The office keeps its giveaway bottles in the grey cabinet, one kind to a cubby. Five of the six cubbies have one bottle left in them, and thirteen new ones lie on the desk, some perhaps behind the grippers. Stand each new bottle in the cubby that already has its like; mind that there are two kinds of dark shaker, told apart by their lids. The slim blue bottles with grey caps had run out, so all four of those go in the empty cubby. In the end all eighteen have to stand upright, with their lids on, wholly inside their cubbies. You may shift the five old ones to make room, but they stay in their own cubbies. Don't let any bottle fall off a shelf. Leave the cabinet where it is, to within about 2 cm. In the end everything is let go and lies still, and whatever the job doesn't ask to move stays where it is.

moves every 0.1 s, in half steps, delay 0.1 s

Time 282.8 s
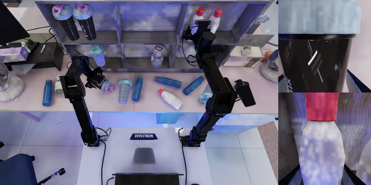C561 R572642442496500600600499504063 L419730397532595496452513413086

hold
hold
hold
hold
hold
hold
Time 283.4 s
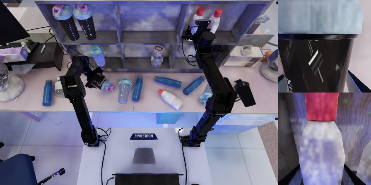C561 R572642442496500600600499504063 L419731398532595497452513413086

hold
R500502500500500500514 L500500500500500500460
R500502502500500500512 L500500500500500500460
R500502500500500500510 L500500500500500500460
R501518502494500501500 L500500500500500500460
R501526502492500500500 L500500500500500500460
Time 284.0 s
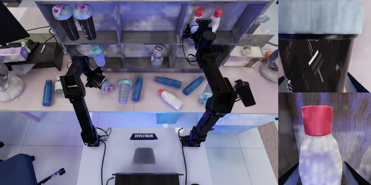C561 R572639442495496600600499505073 L419731398532595497452513413079

R501522502492500500500
R504518482 L498480500
R504514464 L496460499
R504504449 L498438501503494495490
R502494447 L500426500507488489490
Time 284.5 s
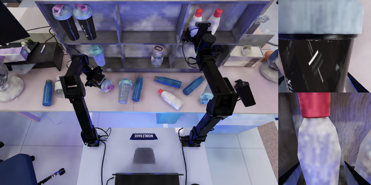C561 R573643438496501600600499504073 L419727398532595497452514413079

R498498446499498498500 L505420503513478480490
R496506446493496496500 L513420505514472475490
R490524444482492490500 L519426508515470471490
R486540445475488486500 L522430509516468469490
R483552449467486484500 L522432511517468469490
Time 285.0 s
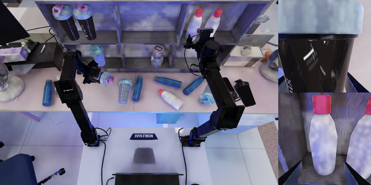C561 R572645425493507600600496507073 L421711399545588512472527408079

R480556452465484484500 L522430513519468470490
R478560454463484481500 L523430516520468468490
R478560454465484482500 L523430516518468467490
R476556453465484482500 L523428518518470465490
R476554453467484482500 L523426518518470465490
